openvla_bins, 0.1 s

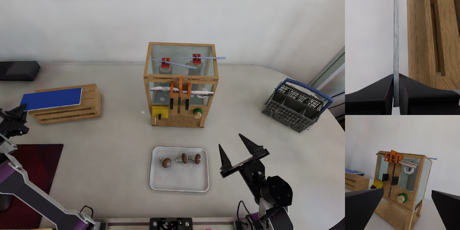R 196 90 622, -42 -81 42, 90 -43 7, 77. L -662 -41 833, 22 -82 52, 0 54 84, 6. Camera 848, 1 -52 -85

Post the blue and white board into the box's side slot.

127 127 128 133 132 125 230 135 131 124 128 127 128 0
